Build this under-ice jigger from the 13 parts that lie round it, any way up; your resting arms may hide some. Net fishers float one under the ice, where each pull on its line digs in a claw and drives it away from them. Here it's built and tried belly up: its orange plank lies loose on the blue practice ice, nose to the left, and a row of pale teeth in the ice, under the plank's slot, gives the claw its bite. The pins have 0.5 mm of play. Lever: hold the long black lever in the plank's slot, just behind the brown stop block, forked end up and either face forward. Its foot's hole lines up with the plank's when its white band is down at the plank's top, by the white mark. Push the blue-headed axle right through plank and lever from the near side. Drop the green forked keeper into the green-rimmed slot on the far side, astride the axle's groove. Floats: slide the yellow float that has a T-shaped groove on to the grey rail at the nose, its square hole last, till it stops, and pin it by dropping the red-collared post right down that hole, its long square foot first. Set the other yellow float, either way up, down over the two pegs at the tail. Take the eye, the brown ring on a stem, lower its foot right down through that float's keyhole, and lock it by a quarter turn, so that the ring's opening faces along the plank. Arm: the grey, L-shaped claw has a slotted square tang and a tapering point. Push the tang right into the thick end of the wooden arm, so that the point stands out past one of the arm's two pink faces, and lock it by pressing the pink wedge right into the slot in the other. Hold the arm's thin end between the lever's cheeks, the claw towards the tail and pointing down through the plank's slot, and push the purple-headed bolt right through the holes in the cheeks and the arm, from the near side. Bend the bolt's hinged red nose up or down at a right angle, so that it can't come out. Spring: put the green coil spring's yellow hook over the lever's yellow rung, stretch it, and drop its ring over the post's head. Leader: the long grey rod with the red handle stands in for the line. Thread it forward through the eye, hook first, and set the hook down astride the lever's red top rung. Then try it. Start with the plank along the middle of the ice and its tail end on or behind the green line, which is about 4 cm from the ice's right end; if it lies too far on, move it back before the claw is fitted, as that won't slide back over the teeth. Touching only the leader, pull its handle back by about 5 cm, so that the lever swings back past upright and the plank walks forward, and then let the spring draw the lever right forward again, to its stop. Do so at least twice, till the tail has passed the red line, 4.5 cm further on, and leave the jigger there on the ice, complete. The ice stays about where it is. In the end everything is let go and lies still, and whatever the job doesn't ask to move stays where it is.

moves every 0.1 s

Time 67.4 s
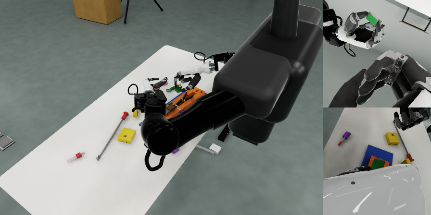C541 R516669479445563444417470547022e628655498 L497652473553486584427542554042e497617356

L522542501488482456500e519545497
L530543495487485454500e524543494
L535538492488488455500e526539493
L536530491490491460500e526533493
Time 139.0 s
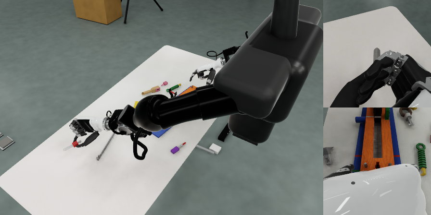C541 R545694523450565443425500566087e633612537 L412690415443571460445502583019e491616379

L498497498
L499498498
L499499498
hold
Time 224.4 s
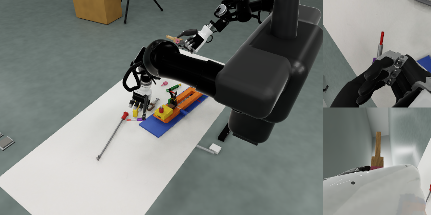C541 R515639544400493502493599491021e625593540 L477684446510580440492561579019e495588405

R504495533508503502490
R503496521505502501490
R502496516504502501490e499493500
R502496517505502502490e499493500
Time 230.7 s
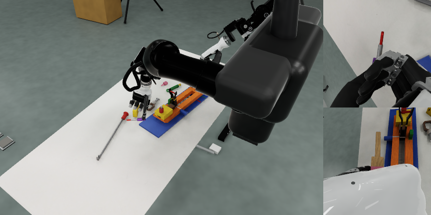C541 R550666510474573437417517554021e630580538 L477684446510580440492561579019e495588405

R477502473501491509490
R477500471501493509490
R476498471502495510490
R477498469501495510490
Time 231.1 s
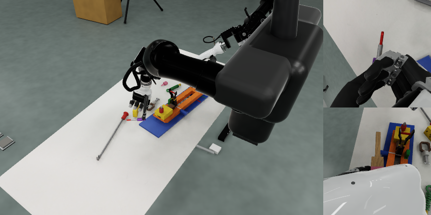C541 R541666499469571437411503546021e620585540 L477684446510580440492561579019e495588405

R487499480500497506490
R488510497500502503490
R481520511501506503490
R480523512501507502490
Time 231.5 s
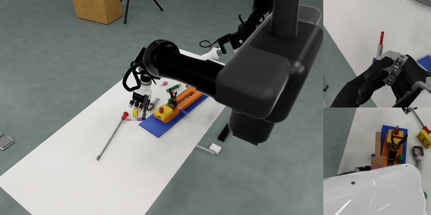C541 R534671499463570439413497550021e613591540 L477684446510580440492561579019e495588405

R484526509501506501490
R487530508500506500490e490531498
R489531508500506499490e494533498
R494521505499504499490
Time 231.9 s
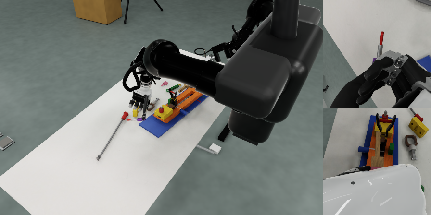C541 R528682503458571443418497557021e608601539 L477684446510580440492561579019e495588405

R497518501499503499490
R498517501500503499490
R499517500500503499490
R499514500e503517497
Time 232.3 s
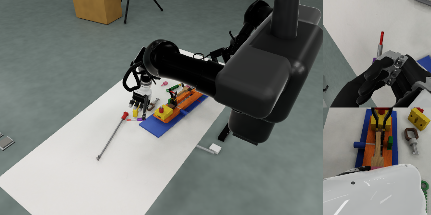C541 R527688504457571445420497560021e606606538 L477684446510580440492561579019e495588405

R499512500499501499490e506516498
R500510501
R500508500500502499490
R499507499
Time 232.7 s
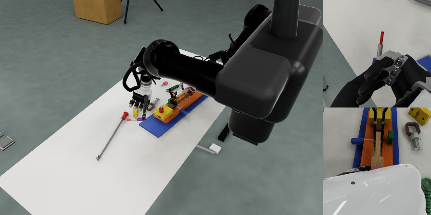C541 R527692504457572446421499561021e607611538 L477684446510580440492561579019e495588405

R499506499
R500507501499501499490e506511498
R500505500e507511498
R500502500
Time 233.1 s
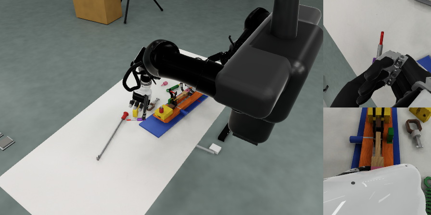C541 R527694504457572446422500562021e608614537 L477684446510580440492561579019e495588405

R500500500
hold
hold
R497500499501495502490
R495500497501490503490
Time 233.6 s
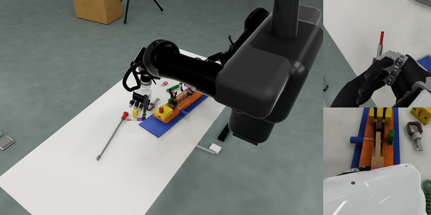C541 R526694503459571444418498558021e608614537 L477684446510580440492561579019e495588405

R497501499501494501490
R498500501
R498499499
R498499498e504505499
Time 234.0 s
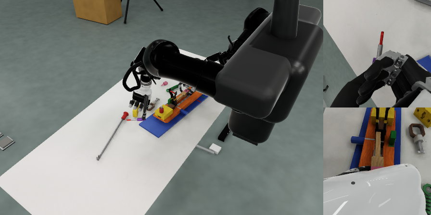C541 R525694503460572443417498555021e608614537 L477684446510580440492561579019e495588405

R497499497e504506499
R497500499
R497500500
R497499500
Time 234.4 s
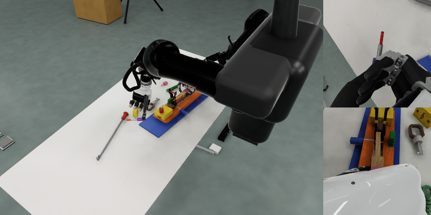C541 R525694503460572443417498555021e608615536 L477684446510580440492561579019e495588405

R496499500
R497499499499502501490
R499499497499503501490
R501499495499504500490
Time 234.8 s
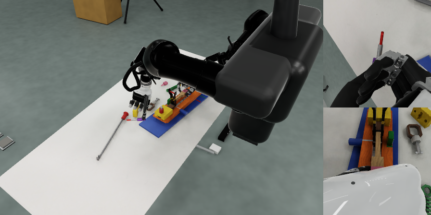C541 R524694503458572444419498558021e608616536 L477684446510580440492561579019e495588405

R502499494499505500490
R500499494499503500490
R499499495
R498499496500501500490e502507498
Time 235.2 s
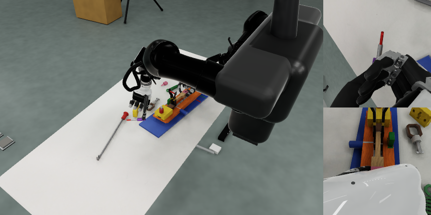C541 R524694501456572446421498561021e607617536 L477684446510580440492561579019e495588405

R498499495e502508497
R500500495
R500500497
hold
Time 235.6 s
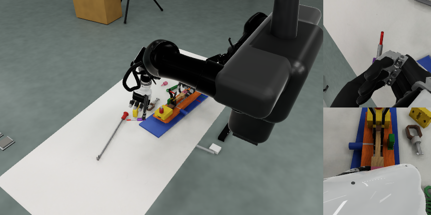C541 R524694500456572446421498562021e608619535 L477684446510580440492561579019e495588405

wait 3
R498499499500499500490
R496499499500497500490
R495501499498497502490
R496502500497498503490
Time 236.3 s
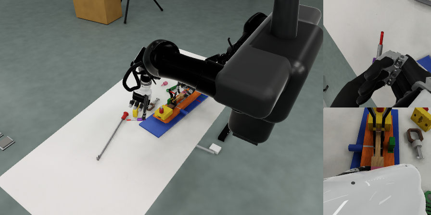C541 R522694499457570443419498559021e608619535 L477684446510580440492561579019e495588405

R499504500495500503490
R499504501495501504490
R500504502497501503490
R500502501
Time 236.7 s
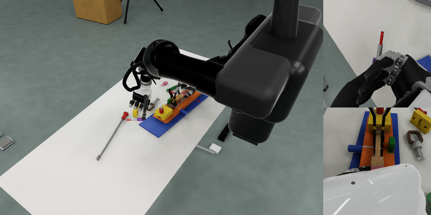C541 R522696499454565440419498559021e610621534 L477684446510580440492561579019e495588405

hold
hold
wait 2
L506499500501502500490
L512499501502504499490
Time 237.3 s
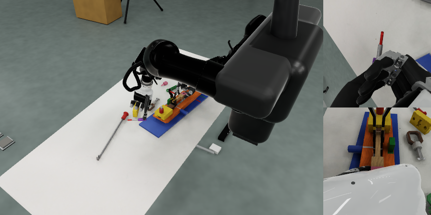C541 R522695499454565439419498559021e610621534 L479684446509580440494560580019e495587405

L514497501502504499490
L513497500502504499490
L514497500502504499490
L513496500502504500490
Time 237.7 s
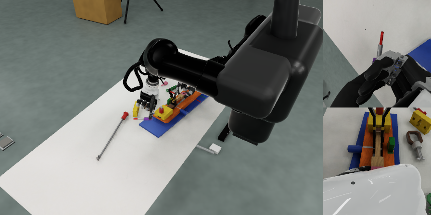C541 R522695499454565439419498559021e610621534 L484684446506581442499558581019e495586403

L508497500501503500490
L509498501501503500490
L512499502502503500490
L514499501502503499490
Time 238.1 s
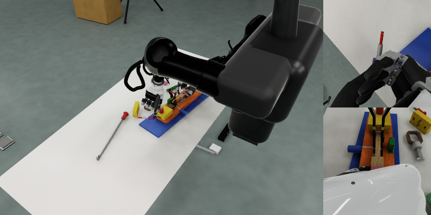C541 R522695499454565439419498559021e610621534 L489683447504582443503557582019e495584402

L514498501502504499490
L514498501503504500490
L514498501503504500490
L508499500
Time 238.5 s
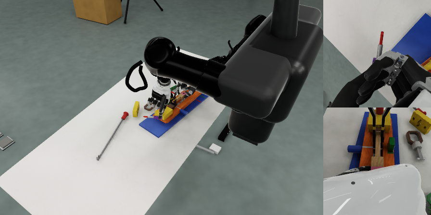C541 R522695499454565439419498559021e610621534 L495683447501584446508554584019e494584401

L508499502501502500490
L512500503502502500490
L515500503502503500490
L515501502502504500490
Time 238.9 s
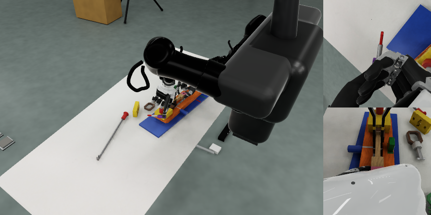C541 R522695499454565439419498559021e610621534 L499683448499585448511552585019e494584401

L515501502502504500490
L516501502502504500490
L511501501
L511502502502503499490
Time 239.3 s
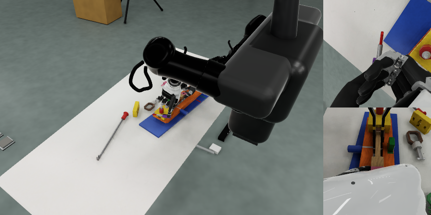C541 R522695499454565439419498559021e610621534 L504683449496587450515550586019e494584401

L512502504502503500490
L514502504502504500490
L515503504502504500490
L515503505502504500490
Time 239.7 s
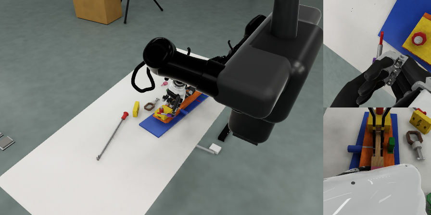C541 R522695499454565439419498559021e610621534 L509684451493588453519547586019e495585403

L516503505502504500490
L511502503502503500490
L510503504501503500490
L511503506501504500490
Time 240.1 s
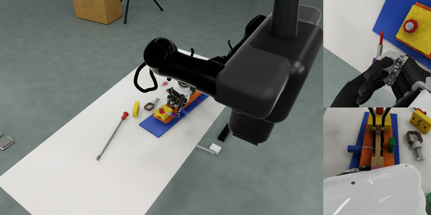C541 R522695499454565439419498559021e610621534 L513685453491589456523545586019e495586405

L513504508502505500490
L513504508502505500490
L514504508502505500490
L514504508502505500490
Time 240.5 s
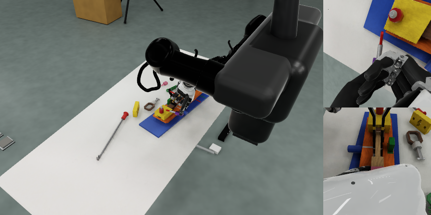C541 R522695499454565439419498559021e610621534 L518686456487590459528543586019e496588408

L509503505501503499490
L508503506501503499490
L508504510502504500490
L510505511502506500490
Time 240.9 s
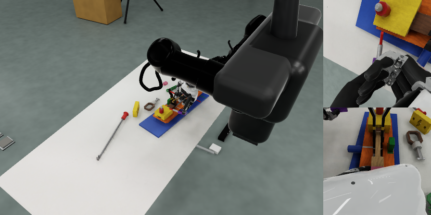C541 R522695499454565439419498559021e610621534 L521687459485591462533541585019e498589411

L510505510501506500490
L509505509501505500490
L508505508501504499490e501511504
L507504507501503499490e499512502
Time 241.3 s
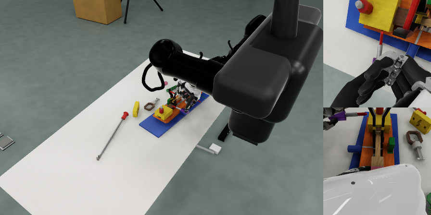C541 R522695499454565439419498559021e610621534 L524689464483592465539539583019e499592413

L505505505500502499490
L505504506500503500490
L504503507500503500490
L503503505500503499490
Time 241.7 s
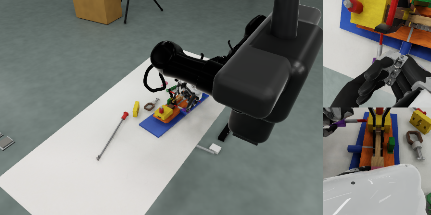C541 R522695499454565439419498559021e610621534 L526690466482592466542538582019e500594415

L502503505501503500490e499508500
L502503505e499510499
L503504503499501499490
L503503503500502499490
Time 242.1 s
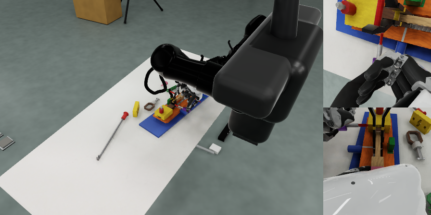C541 R522695499454565439419498559021e610621534 L527691468481593467545538581019e500596415

L502501504
L502502503500501500490
L502502503500502500490
L502502503e499509499
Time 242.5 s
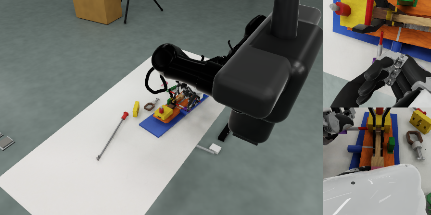C541 R522695499454565439419498559021e610621534 L527691470480593468547537580019e500597416

L501502503500502500490e498510498
L502504501
L501502502
L502501503500501499490
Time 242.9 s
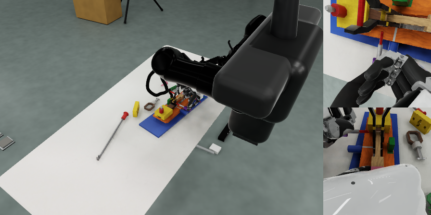C541 R522695499454565439419498559021e610621534 L528692471480593468548537579019e500599416

L502502503500502499490
L501502503
Le499506498
Le498506497
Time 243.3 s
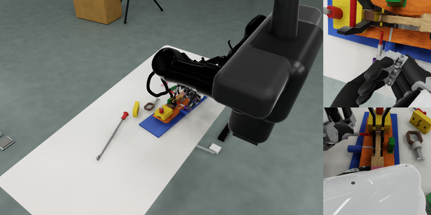C541 R522695499454565439419498559021e610621534 L528692472480593469550537578019e500600416

L500501498
hold
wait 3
R501501501501500499490
R501501501502500498490
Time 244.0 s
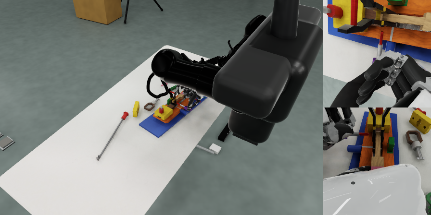C541 R522695500454565440420498559021e610621534 L528692472480593469550537578019e500601416

hold
hold
hold
hold
L499500501
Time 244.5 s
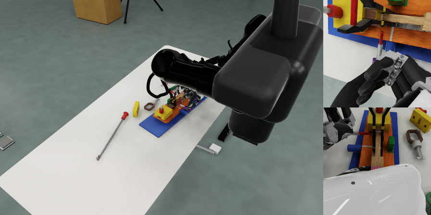C541 R522696500455566441419498559021e609621534 L528692472480593469550537578019e500600416

L497500502500501500490
L497500503
L497500502499501501490
L496500502
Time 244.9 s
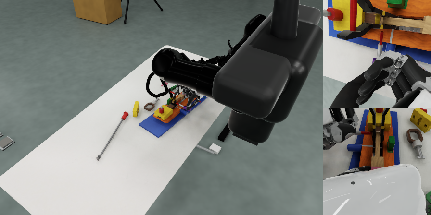C541 R522696500455567441419498559021e609621534 L527692472480593468550538578019e500600416

L497500503e499505498
L498500503e498506497
L498502500
L497501501
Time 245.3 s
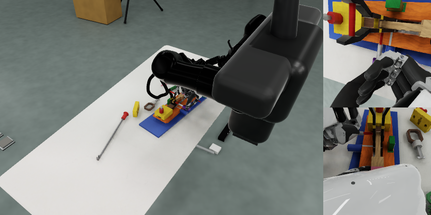C541 R522696500455567441419498559021e609621534 L526692473479592468551538577019e500602416

L497500502
L496500503
L497500503
L497500502
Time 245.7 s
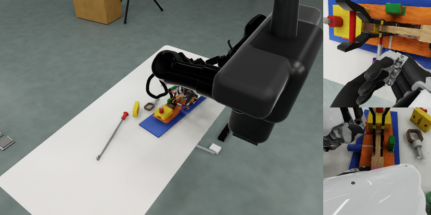C541 R522696500455567441419498559021e609621534 L525692474480593468551538578019e500602416

L497500502e499505497
L496500503e498506497
L496501502
L496500502
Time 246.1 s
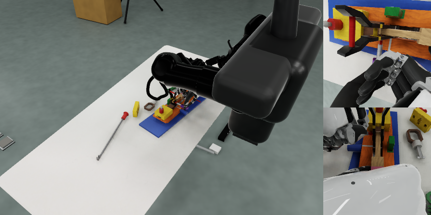C541 R522696500455567441419498559021e609621534 L524692475480592468551538577019e500603415

L497500503
L496500503
L500500500
L500500500
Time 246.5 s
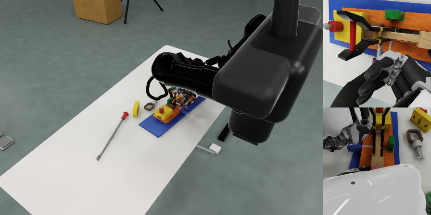C541 R522696500455567441419498559021e609621534 L524692475479592468551538577019e500603415

hold
hold
hold
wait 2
L500500501500501499490
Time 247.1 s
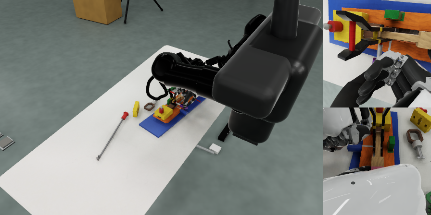C541 R522696500455567441419498559021e609621534 L524692475480593468551538577019e500603415

L499500502
L497500503
L497500503
L497499502
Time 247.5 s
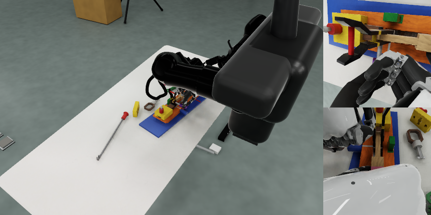C541 R522696500455567441419498559021e609621534 L523692476480593468551537577019e500603416

L497499502
L497499502
L496499503500501500490
L495499503500502499490
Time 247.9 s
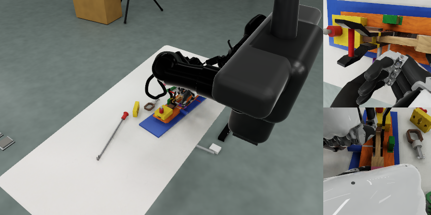C541 R522696500455567441419498559021e609621534 L522692477481593468553537576019e500602416

L495499503500502499490
L495499503499502499490
L500500500500500500490
L500500500500500500490
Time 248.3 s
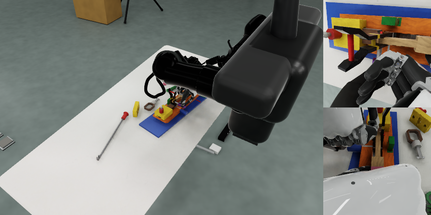C541 R522696500455567441420498559021e609621534 L522692477481593467555537575019e500602416

hold
hold
hold
hold
L500499499499501499490
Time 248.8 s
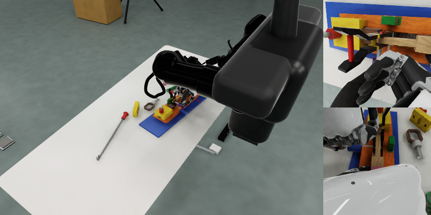C541 R522696500455567441419498559021e609621534 L522692477482593467555537575019e500602416

L500499498498502499490
L498499499
L497500501
L497500502
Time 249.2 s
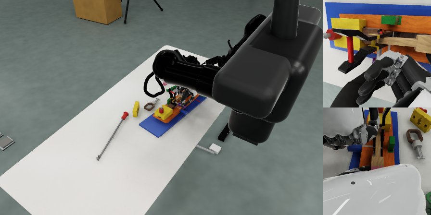C541 R522696500455567441419498559021e609621534 L521692477483592466557538573019e500601416

L497500502
L496500502
L496500503
L496500503
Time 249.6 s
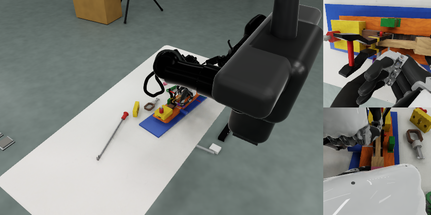C541 R522696500455566441419498559021e609621534 L521692477483592466557538573019e500601416

L500500500
L500500500
hold
hold
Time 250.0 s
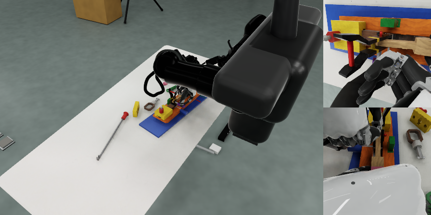C541 R522696500455566441419498559021e609621534 L521692477482592466557538573019e500601416

hold
L500501501501498501490
L501502501503497502490
L500501501502498501490
L500500500500500500490
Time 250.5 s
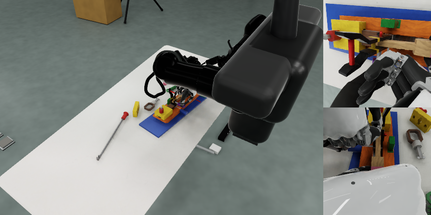C541 R522696500455567441419498559021e609621534 L521692478481593467554537575019e500602416

hold
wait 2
R499500499
R499499499499500501490 L501500499501499501490
hold
